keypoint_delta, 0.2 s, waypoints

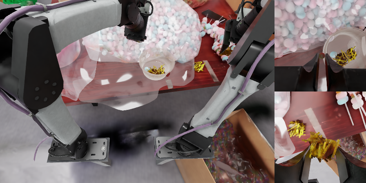R 383 440 449, 7 95 31, 97 1 -24, 47. L 12 404 476, 22 73 65, 96 -4 -27, 12. Camera 564, 1 87 50, 100 -1 0

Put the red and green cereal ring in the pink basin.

R500500500504500499495500501 L430479489480514492487512486
